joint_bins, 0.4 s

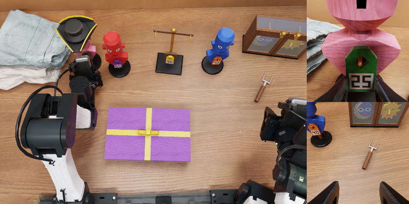R joints -25 35 32 -33 -13 -9, 237 -315 204, 82 -13 -56, -16 -99 0, 41. L joints -1 121 38 68 -7 -2, 477 259 68, 96 10 -26, 10 -99 1, 27. Camera 34 33 899, 33 -1 -94, -2 -100 0

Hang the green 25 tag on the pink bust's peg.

128 128 128 128 128 128 118 128 129 128 129 130 128 118
